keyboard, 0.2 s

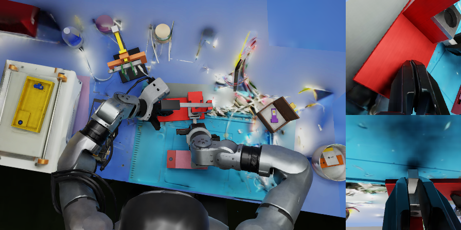R 68 853 88, -3 90 44, -100 -1 -6, 10. L -4 854 128, 71 70 2, 49 -48 -73, 0. Camera 873, 1 99 14, 100 -1 0

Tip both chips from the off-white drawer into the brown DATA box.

R> s7 x10
